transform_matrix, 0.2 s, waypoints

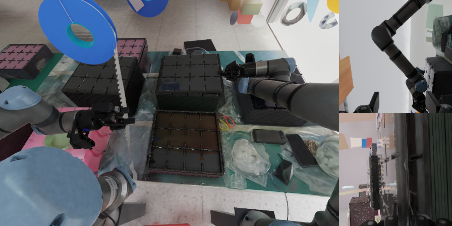R 709 -205 199, 13 94 -30, -3 -30 -95, 17. L 312 174 360, 14 -99 6, 1 -6 -100, 65. Camera 76 -1 764, 53 9 -84, 8 -100 -5
right matrix: 0.991 -0.034 0.127 0.709 -0.132 -0.302 0.944 -0.205 0.006 -0.953 -0.304 0.199; gripper: 0.017
left matrix: -0.990 0.010 0.143 0.312 -0.144 -0.055 -0.988 0.174 -0.001 -0.998 0.056 0.360; gripper: 0.065

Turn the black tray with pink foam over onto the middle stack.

right matrix: 0.991 -0.043 0.124 0.707 -0.132 -0.305 0.943 -0.213 -0.002 -0.951 -0.308 0.199; gripper: 0.033
left matrix: -0.990 0.009 0.143 0.312 -0.143 -0.055 -0.988 0.175 -0.001 -0.998 0.056 0.360; gripper: 0.066
